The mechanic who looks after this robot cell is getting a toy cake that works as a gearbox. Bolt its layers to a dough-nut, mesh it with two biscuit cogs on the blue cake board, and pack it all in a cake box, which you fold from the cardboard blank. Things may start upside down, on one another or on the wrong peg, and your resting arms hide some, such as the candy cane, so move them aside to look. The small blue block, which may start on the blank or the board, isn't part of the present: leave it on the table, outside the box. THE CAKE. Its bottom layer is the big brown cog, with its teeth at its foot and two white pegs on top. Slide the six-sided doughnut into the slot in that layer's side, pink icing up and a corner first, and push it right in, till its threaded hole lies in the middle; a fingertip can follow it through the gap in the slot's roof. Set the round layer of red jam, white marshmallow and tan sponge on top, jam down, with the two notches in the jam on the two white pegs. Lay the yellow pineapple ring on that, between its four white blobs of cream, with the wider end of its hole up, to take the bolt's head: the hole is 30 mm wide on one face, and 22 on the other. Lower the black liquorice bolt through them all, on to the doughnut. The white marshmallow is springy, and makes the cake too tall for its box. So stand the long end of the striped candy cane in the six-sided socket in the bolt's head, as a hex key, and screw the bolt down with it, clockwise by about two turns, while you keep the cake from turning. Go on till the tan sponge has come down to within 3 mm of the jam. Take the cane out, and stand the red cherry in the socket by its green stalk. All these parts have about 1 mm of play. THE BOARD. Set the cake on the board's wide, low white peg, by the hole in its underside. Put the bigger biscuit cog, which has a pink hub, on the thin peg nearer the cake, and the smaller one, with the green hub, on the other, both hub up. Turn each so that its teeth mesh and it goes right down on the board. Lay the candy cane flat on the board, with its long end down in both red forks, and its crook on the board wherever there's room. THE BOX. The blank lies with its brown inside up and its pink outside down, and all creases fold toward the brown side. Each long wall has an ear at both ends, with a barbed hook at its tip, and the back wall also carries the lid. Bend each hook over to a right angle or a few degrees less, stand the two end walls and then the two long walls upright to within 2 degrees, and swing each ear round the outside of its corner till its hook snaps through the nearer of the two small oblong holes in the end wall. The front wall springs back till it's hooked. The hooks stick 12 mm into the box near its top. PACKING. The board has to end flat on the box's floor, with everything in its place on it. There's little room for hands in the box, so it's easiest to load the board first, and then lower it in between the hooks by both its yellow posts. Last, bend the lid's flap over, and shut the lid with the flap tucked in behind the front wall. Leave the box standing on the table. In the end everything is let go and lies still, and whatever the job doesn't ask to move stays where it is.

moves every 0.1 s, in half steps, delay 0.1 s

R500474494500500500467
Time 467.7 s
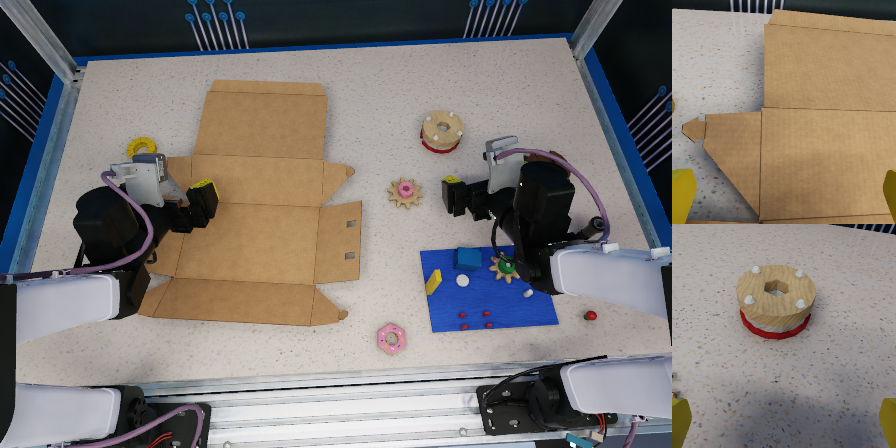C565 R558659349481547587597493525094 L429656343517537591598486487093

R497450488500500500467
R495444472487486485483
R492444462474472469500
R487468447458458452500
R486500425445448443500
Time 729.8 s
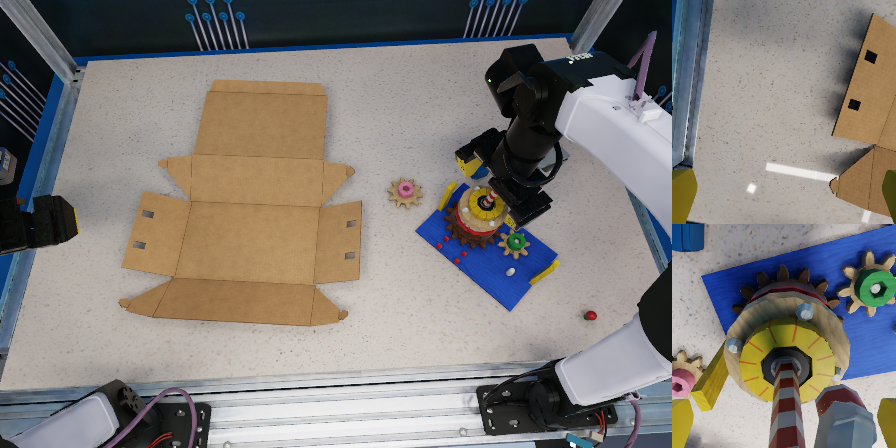C565 R557648330498600501560502420092 L392630306491594533597501524092

R506494504498336496500
R504494504498334496500
R504494506500334496500
R506494506500334496500
R506494508500334496500
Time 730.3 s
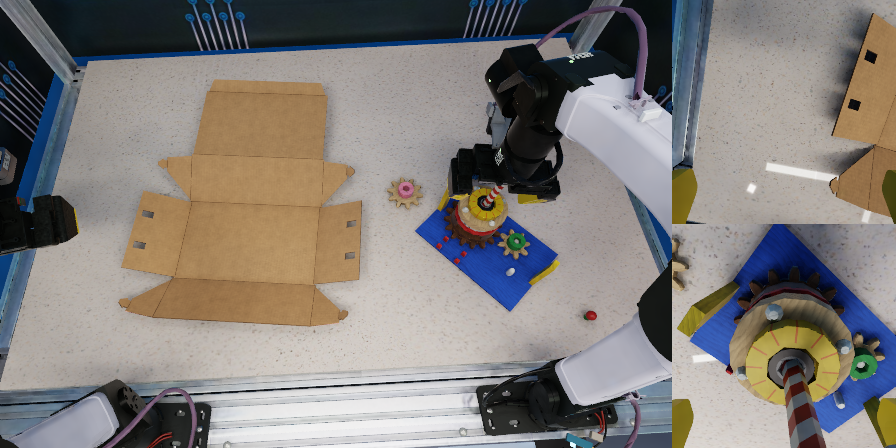C565 R557648329499600500600501503092 L392630306491594533597501524092

R504492508500334494500
R504492508500334496500
R504494508500334496500
R504494508500332496500
R504494508500376496500
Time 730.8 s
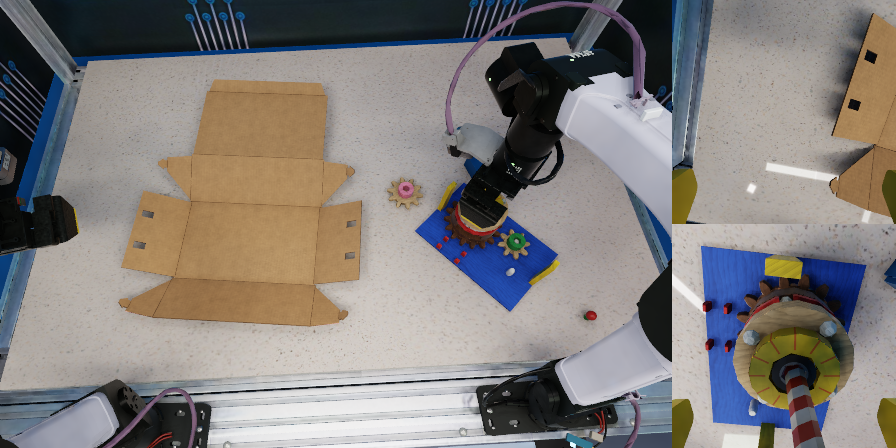C565 R557648329499600500554501584092 L392630306491594533597501524092

R504494508500422496500
R504496506498458496500
R504496506498478496500
R504496506498486496500
R504496506498490496500
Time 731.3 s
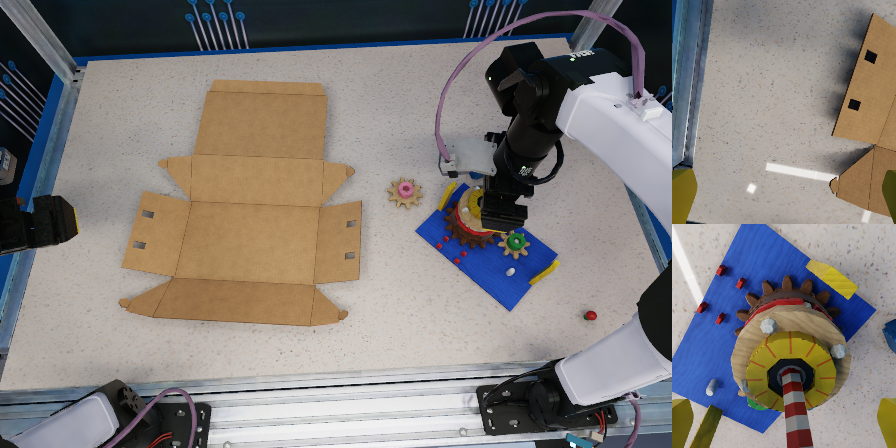C565 R557647330498600500517500599092 L392630306491594533597501524092

R504496506498492496500
R504496506498494496500
R504496506498494496500
R504496506498496496500
R504496506498496496500
R504496506498496496500
R504496506498496496500
R504496506498496496500
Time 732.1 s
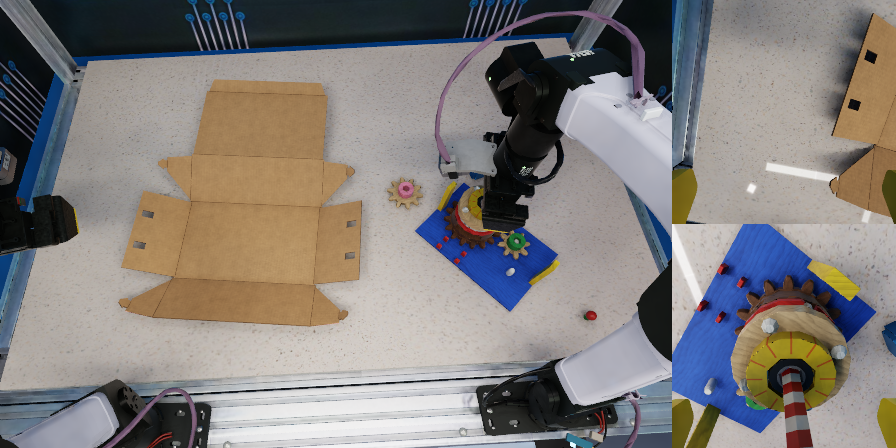C565 R557647330498600500515500599092 L392630306491594533597501524092

R504496504
R506498500
R506498500
R504500500
R504500500
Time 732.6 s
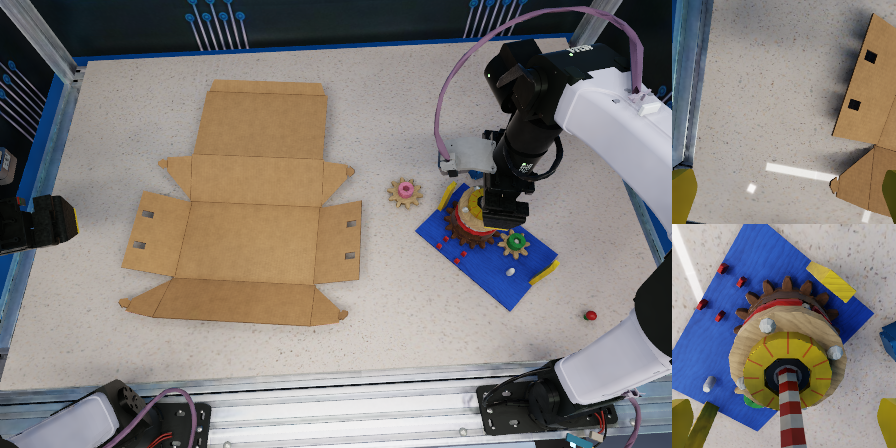C565 R557647330499600499514501599092 L392630306491594533597501524092

R504500502
R504500500
hold
R504500500
hold
R504500500
R504500500500500498460
R502500502500500498460
R502500502500500498460
R502500502500500498460
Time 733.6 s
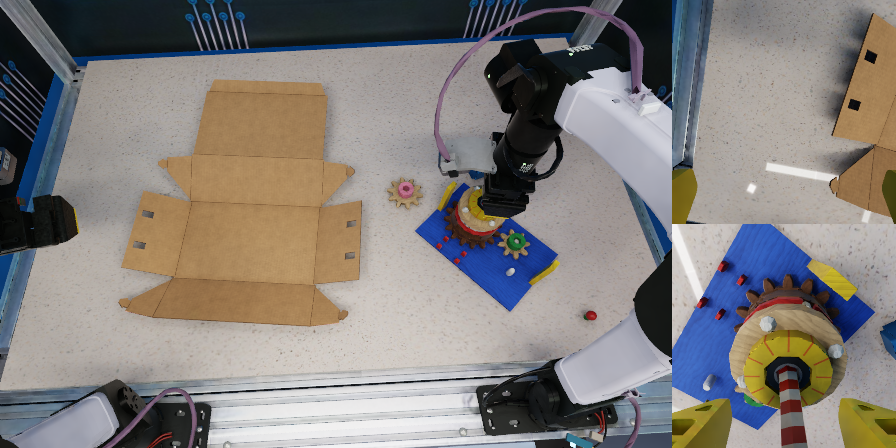C565 R558647330499600499514501599049 L392630306491594533597501524092

R500500502502500500460
R500500500502500500475
R500500500502500500490
R500498502502500500490
R500500500500500500490
